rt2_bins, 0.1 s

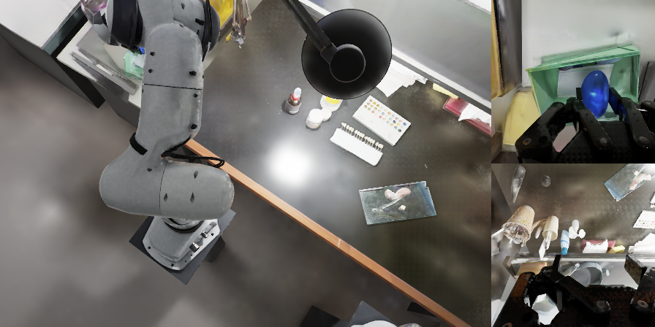R 349 -358 578, 48 -1 -88, 0 100 -1, 88. L 389 848 86, 0 0 -100, -99 -14 0, 42. Camera -41 91 1206, 24 17 -96, 57 -82 0

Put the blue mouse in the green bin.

0 128 128 128 128 128 128 1 128 128 126 128 128 128 252
